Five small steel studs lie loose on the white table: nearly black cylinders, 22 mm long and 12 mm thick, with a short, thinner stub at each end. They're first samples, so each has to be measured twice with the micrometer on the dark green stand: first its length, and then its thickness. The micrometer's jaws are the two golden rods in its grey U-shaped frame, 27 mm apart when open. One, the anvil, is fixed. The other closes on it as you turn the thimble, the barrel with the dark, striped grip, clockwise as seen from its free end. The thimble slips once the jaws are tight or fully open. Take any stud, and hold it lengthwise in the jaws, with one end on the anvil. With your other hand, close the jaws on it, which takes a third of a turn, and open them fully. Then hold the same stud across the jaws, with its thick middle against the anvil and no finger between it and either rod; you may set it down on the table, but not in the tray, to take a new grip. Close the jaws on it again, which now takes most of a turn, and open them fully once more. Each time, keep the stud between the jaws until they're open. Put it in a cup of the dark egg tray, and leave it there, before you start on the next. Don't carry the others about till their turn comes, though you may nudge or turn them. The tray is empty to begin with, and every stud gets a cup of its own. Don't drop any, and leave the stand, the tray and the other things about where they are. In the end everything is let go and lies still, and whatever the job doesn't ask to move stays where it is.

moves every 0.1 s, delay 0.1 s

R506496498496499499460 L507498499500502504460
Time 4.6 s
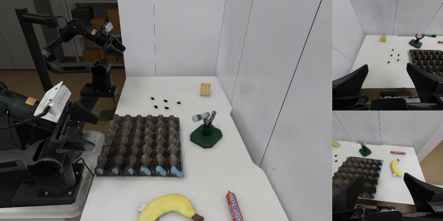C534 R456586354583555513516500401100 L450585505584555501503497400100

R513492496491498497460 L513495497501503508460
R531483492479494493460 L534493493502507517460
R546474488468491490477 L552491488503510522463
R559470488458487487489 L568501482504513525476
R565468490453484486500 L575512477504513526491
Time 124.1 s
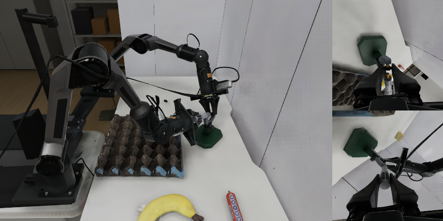C534 R530613408564530570466429562024 L548623425518582446574452453021

R501500499498499499519
R501500500499500499519
R500500500516507518511
R500500499533515536500
R500500499546521551500
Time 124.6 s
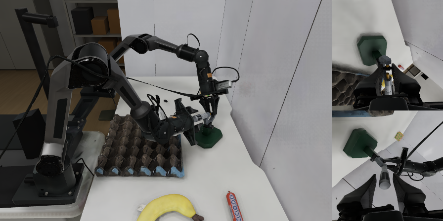C534 R530613408564531571473423558042 L548623425518582446574452453021

R500500499551523556500
R500500499552523557500
R500501499553524558500
R500501499553524558500
R500501499553524558500
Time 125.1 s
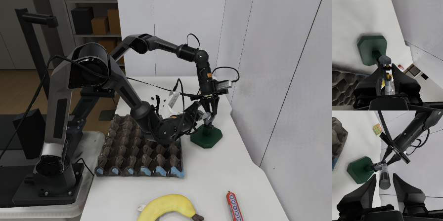C534 R530613408564531571550413493042 L548623425518582446574452453021

R499501499553524558500
R499501499553524558500
R499501499537517540500
R499501499520509522500
R499502500508503508500
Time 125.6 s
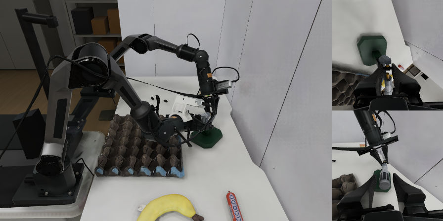C534 R531613407564531571577485438042 L548623425518582446574452453021

R499502500503502503500
R499502500
R499502500
R499502499
R498502500
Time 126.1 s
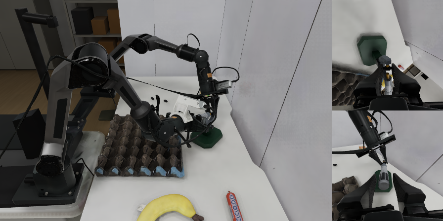C534 R531613407564531570576490435042 L548623425518582446574452453021

R498502500
R498501500
hold
hold
hold
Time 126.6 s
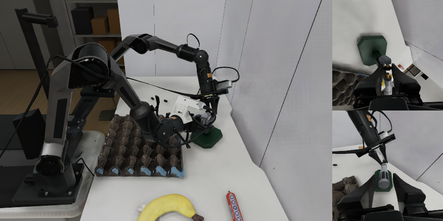C534 R531613407564531570575491435042 L548623425518582446574452453021

hold
R500500500500500500476
R500500500500500500476
R500500500484492482488
R500500500467485464494
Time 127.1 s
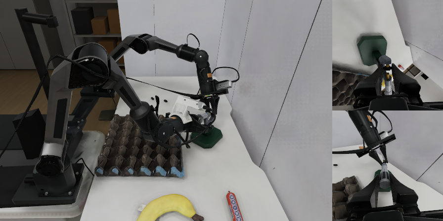C534 R530613407564531570576489435024 L548623425518582446574452453021

R500500501454479449494
R500500501449477444494
R500500501448476443504
R500500501448476443500
R500500501448476442500
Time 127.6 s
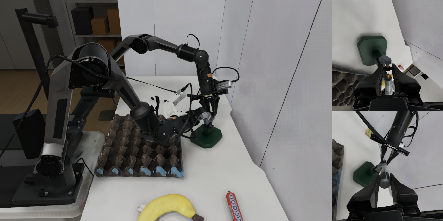C534 R530613407565531570554417486024 L548623425518582446574452453021

R500500501447476442500
R500500501447476442500
R500500501447476443500
R500500501464484461500 L499498500
R500500501480491479500 L497496498
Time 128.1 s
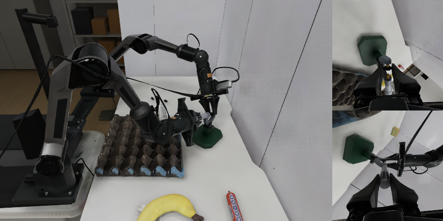C534 R530613407565530570477420555024 L548623425518582446574452453021

R501501500492497493500 L493489504
R501501500497499498500 L491481511501500500490
L475482515510511496490
L459487518518521492490
L443499517523529492490
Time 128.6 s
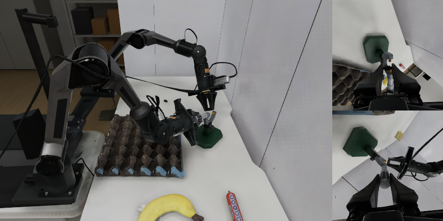C534 R530613407565530570465429562024 L544619429518585450571454447021

L434507512525533493490
L432513509524534494490
L433515509523533495490
L435517510521533496490
L436518510520533498490
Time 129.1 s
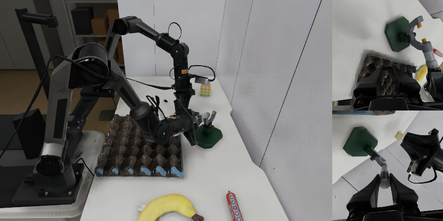C534 R530613407565530570465430562024 L517623436508596474536473411021

L440519508518532499490
L445520507517530501490
L456519506514526501490
L464517505512522502490
L476514503507513501490
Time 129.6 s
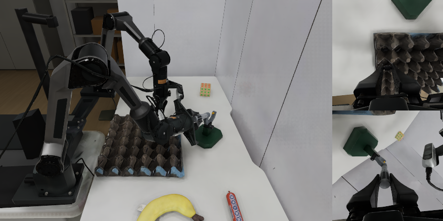C534 R530613407564530570465430562024 L495631440500600496497496400021

L484511501503507500490
L492507500501503500490
L496503499
L498500498
L497500499
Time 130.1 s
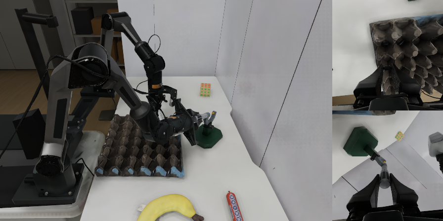C534 R530613407564530570465430562024 L490635441499600500490500401021

L497500499
L497500499
L498499499
hold
hold
hold
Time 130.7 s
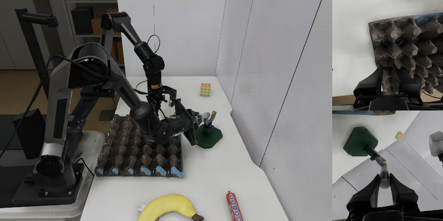C534 R530613407564530570465430562024 L490635441499600500488500401021

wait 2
L499508500
L499516500
L500523499
L500529499
L500525500
L500520500
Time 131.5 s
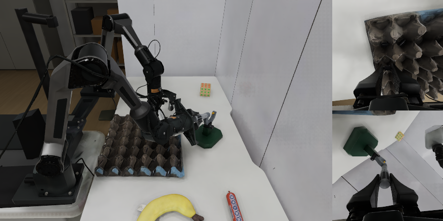C534 R530613407564530570464430562024 L489640441500600500488500401021

L501512500
L501508500
L500506501
L500505501
L500505501
L500505501
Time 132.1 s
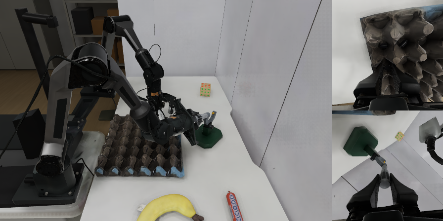C534 R530613407564530570464430562024 L489643440500600500488500401021

L500503501
hold
hold
hold
L501500501500500500514
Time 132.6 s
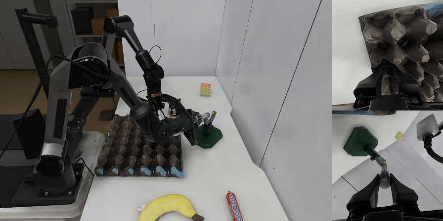C534 R530613407564530570464431562024 L489644440499600500488500401021

L500500501500500500506
L500498501
L500496500
L500482500
L500468500
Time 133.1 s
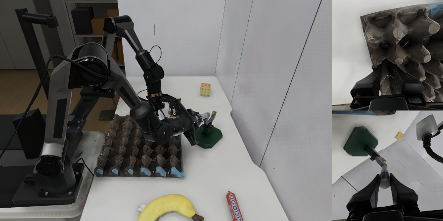C534 R530613407564530570464431562024 L489644441499600500488500401027

L505456520500510499500
L510450540500520499500
L514462561500526500500
L513475575501527501500
L512493579501526501500
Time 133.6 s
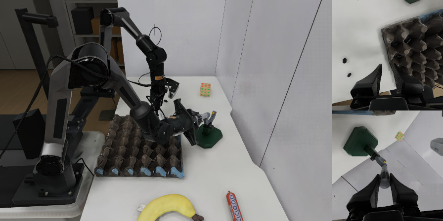C534 R530613407564530570464431562024 L494630454501600500469500405027

L512503578501525501500
L512515572500523500500
L513522566499521499500
L512527550498516499500
L510531537498511499500
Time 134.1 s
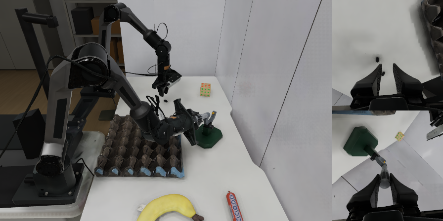C534 R530613407564530570464431563024 L499634487499600502442501419027

L506527520499506500500
L503521510
L502511502
L501505500
L500502499
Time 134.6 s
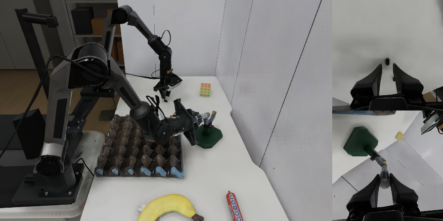C534 R530613407564530570464431563024 L501643495499600501436500423027

hold
hold
L499501498
hold
L499506499
L499512499
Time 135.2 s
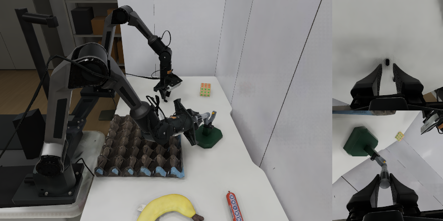C534 R530613407564530570464431563024 L501644494499600501436500423027

L500515500499501500500
L500516500
L501512500
L501509500
L501504500
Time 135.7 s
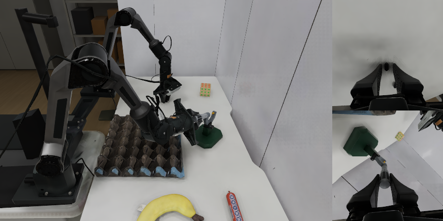C534 R530613407564530570464431563024 L501649494499600500435499424027

hold
hold
hold
L500501500500500500478
L500501499500500500478
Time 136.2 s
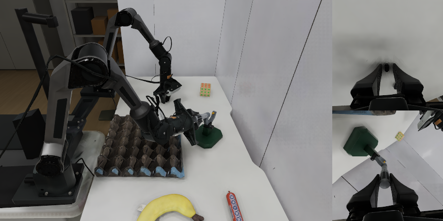C534 R530613407564530570464431563024 L501650494499600500435499424021

L499500499500500500490
L499501500500500500494
L500491499500498500494
L500481498499497500494
L508466486494483499490
L518453474489470497490
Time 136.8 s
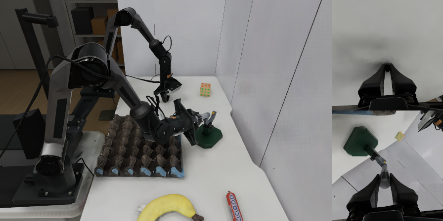C534 R530613407564530570464431563024 L501648494499600499437499423012

L529449461485460497490
L534450452482457498490
L535455446481457501490
L536458443481458502490
L537462441481459505490
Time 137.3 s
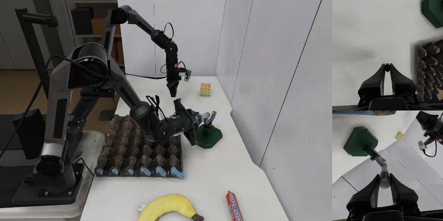C534 R530613407564530570464431563024 L513632478507598480485482403012

L536467440480460507490
L537470439479462509490
L537472439479463510490
L538474438479464511490
L537476437479465512490
